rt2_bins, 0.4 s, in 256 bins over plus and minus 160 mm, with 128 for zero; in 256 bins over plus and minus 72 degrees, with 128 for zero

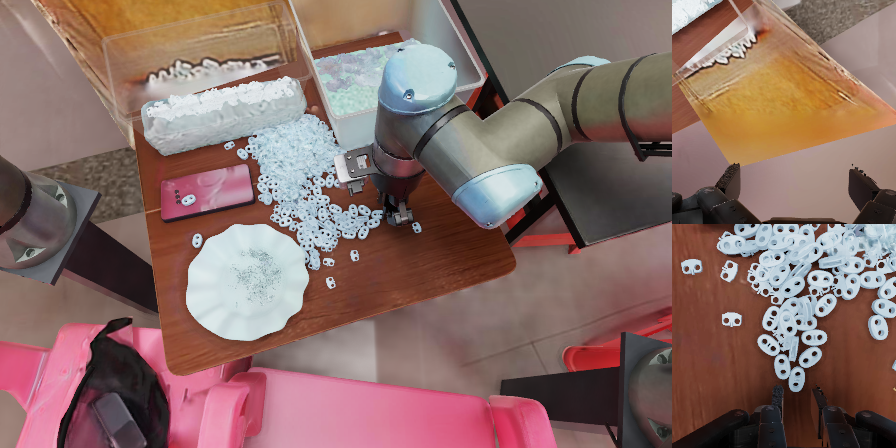R 190 -42 37, 0 0 -100, 88 48 0, 25. L 373 563 461, 46 1 -89, -2 100 1, 88. Camera -120 -36 700, 36 9 -93, 27 -96 1

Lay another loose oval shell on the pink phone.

0 128 130 123 128 128 128 180 128 128 128 128 128 128 0
